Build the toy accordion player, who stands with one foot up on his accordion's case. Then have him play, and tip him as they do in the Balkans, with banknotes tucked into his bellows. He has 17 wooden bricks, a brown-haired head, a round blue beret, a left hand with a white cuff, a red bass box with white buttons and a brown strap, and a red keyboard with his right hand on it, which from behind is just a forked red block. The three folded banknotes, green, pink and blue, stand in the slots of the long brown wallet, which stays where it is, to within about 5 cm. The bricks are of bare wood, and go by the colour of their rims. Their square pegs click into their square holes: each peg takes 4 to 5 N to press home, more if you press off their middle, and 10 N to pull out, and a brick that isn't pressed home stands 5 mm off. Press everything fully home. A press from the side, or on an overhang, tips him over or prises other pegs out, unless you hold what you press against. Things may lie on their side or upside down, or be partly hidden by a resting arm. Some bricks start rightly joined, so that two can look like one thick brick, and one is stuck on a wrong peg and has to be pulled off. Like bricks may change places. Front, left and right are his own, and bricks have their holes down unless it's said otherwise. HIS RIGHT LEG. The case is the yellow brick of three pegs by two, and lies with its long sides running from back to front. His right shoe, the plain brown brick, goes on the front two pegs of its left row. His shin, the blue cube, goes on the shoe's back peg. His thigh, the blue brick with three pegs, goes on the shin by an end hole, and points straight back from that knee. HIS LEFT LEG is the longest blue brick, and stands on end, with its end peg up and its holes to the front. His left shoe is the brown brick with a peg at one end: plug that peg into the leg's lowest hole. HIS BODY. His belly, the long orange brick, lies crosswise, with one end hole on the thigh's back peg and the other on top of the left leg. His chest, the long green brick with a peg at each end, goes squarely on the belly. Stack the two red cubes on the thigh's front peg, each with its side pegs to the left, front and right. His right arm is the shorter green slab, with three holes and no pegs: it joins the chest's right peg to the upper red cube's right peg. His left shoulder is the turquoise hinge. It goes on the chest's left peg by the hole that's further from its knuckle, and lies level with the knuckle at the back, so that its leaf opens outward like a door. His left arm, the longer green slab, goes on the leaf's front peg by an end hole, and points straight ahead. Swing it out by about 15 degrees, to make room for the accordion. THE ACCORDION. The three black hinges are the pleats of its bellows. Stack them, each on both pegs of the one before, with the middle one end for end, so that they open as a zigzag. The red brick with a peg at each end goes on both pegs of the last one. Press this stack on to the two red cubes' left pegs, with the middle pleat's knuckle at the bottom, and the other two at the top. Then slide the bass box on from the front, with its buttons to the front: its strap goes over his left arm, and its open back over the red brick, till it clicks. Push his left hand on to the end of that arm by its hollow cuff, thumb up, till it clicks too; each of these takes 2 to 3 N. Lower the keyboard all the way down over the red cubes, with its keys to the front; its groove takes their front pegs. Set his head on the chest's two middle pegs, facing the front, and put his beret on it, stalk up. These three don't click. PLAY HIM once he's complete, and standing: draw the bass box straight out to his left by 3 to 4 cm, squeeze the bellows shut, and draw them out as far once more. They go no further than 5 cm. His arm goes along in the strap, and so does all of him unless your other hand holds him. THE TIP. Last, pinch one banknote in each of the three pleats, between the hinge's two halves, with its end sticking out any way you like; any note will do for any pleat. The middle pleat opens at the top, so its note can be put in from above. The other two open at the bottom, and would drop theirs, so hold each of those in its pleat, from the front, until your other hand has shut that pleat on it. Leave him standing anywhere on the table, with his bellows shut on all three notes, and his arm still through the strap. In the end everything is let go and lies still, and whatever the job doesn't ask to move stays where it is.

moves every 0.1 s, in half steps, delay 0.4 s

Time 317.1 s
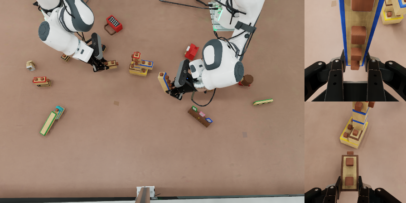C571 R448739375548588507514500401032e379599446 L520729342436575515528505596032e603614424

R570542423500528500490 L435546476509490527490
R583546419500530500490 L427554479511490530490
R573542431500524500490 L442546477509492524490
R572550437500520500490 L447554475507492523490
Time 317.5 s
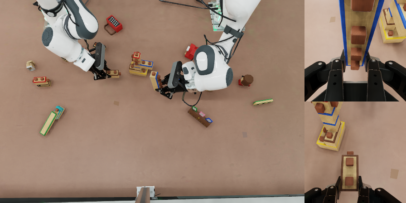C571 R452741365548588500499501400032e383602439 L509735346427566518525502597032e600619419

R568552441500518500490 L453552469506490522490
R565552444500516500490 L458550468506490522490
R555544453500514500490 L468538467505492517490
R549544461500510500490 L475534463504492513490
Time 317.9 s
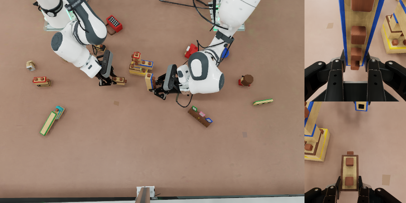C571 R460744358548588496489501401032e387606434 L502741348421558519524500597032e599624414

R543544467499508501490 L481528461502492511490
R540542469499508501490 L485524462502492511490e515546462
R537540472499508501490 L486522464501492510490e516544464
R532534476499506501490 L489518464502492509490
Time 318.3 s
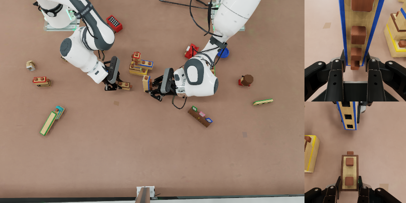C571 R466749353548588494484502401032e392611428 L497750350417553519522499597032e597631409

R530534476497506500490 L491518463501492507490
R528532477497506500490 L492518461501494507490
R528534477497506500490 L491520463500494506490
R528536477 L492522464500494506490
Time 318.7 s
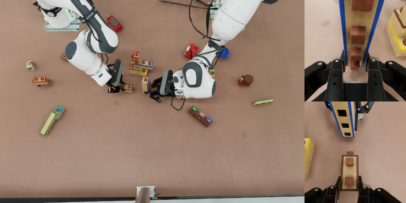C571 R469752352548588494483502401032e394614426 L496753350416551520522499598032e597634407

R525532477 L493518466500494506490
R522528477 L493514466500494506490
R519524480 L493508466500494506490
R517520480 L492506464500494506490
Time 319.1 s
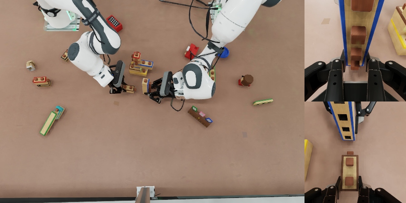C571 R471754352548588493483502401032e396615424 L496755349416551520522499598032e597636406

R518520481 L493504466500492506490
R516520482 L493504466500494506490
R516520482 L495504467500494506490
R515520481 L495504467500494506490
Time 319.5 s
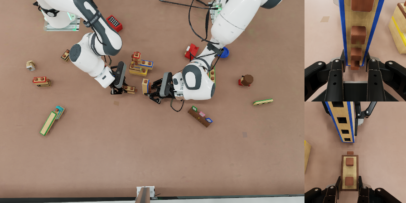C571 R472755351548588493483502401032e396616423 L496756349416551520522499597032e597637405

R515520481 L495504467500494506490
R515520481 L495504467500492506490
R515520481 L495504467500492506490
R515520481 L494506470500494506490
R515520484 L494504476501494504490
R512516489 L493504477501496504490
R509510495 L494502478
R503502497 L494502478
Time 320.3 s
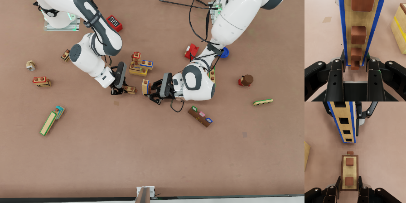C571 R472755350548588492482501402032e397617423 L496756348416550519521499598032e597638405

R500496500 L495502480
R499492501 L495502480
R497490503 L497502481
R497492503 L497502481
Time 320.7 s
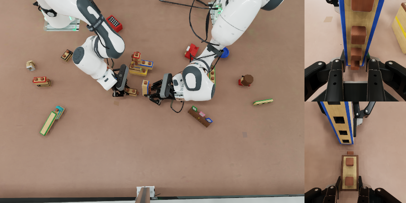C571 R474758349547588491481501402032e398619421 L496757347416550519521499598032e597638404

R497492503 L497502481
R496492504 L497502481
R496492504 L497502481
R496492504 L495504483
R496492504 L496504487
R496492504 L499504493
R496492504
R496492504
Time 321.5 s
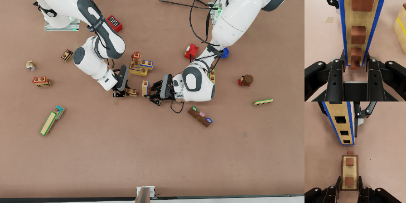C571 R474758349548588491481501402032e399620421 L496756346415549518520499598032e598639404

R496492504
R496492504
R496492504
R496494504
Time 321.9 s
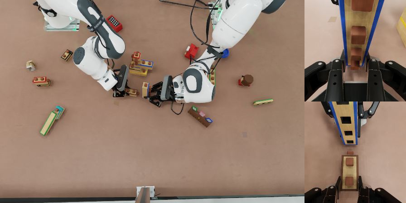C571 R474758348548588491481500402032e399620421 L495757345414548517519499598032e598640403

R494496505
R495500507
R494502508
R494502508
R494502508
R498506507 L499506501
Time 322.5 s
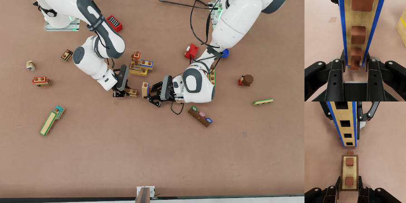C571 R475757348548587491481500402032e399619421 L495757345414548517519499598032e598641403

R501512507 L497512503504500499490
R501512507 L497512503
R503516506 L494516503
R506520503501500499490 L493520501507498499490
R506520503 L493516501507498499490
R506522500 L492516500507498499490
R506524497 L492516500507498499490
R504524496 L493512498506498500490
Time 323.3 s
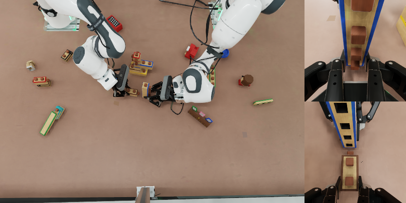C571 R475757348548587491480500402032e399619421 L495759345414549518520499598032e598641403

R504522496 L494508500
R505520493 L494506500
R505518493 L496504501
R505516493 L496504501
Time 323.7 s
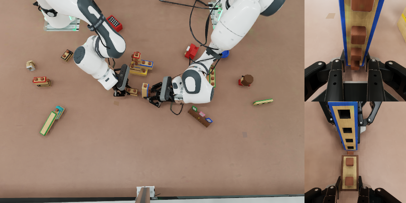C571 R476758349548587491480501402032e399619421 L495760345414548518519497598032e598643402

R505516493 L496504501
R505516493 L496504501
R505516493 L496504501
R505516493 L496504501
R505516493 L496504501
R505512490 L496504501
R505508490 L496504501
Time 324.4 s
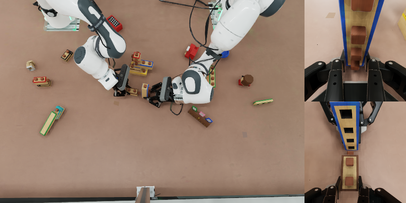C571 R476758349548587491480501402032e399620421 L495761345414548518519497598032e598643402

R503502492 L497504503
R503502494 L499504501
R503502494 L499504501
R503502494 L499504501
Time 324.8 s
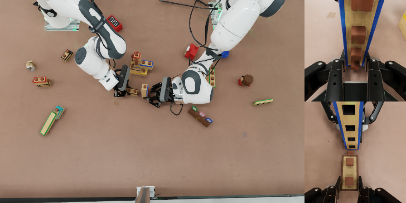C571 R476760349548587491480501402032e399621420 L495761345414548518518496598032e598643402

R503500494 L499504501
R503500494 L500504503
R503502494 L500504503
R503502494 L500504503
R503502494 L500504503
R503500494 L500504503
R502500496 L500504503
R502500496 L500504503
L500504503
L500504503
R504500496 L500504503
R507498493499498501490 L500504503
R510500493 L500504503
R509500495 L500504503
R509502498 L500504503
R507502499 L500504503
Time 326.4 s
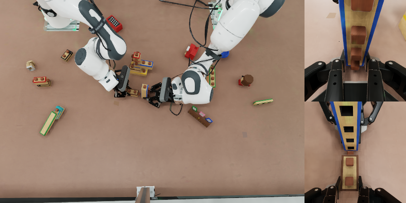C571 R476760348548587491480501402032e399621419 L494761345414548518518495598032e598644402

R506502500 L500504503
R504502502 L500504503
R504502502 L500504503
L500504503
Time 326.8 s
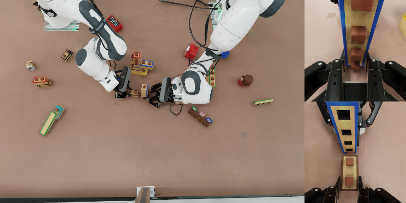C571 R477759348549587491480501402032e400622419 L494761345414548518518495598032e598644402

L500504503
L500504503
L500504503
L500504503
L500504503
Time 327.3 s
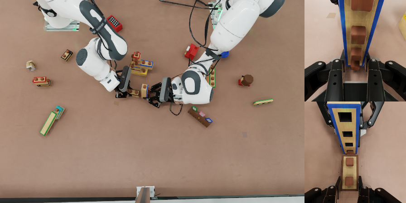C571 R478759348549587491481501402032e400622419 L494761345414548518518495598032e598644402

L500504503
L500504503
L500504503
L500504503
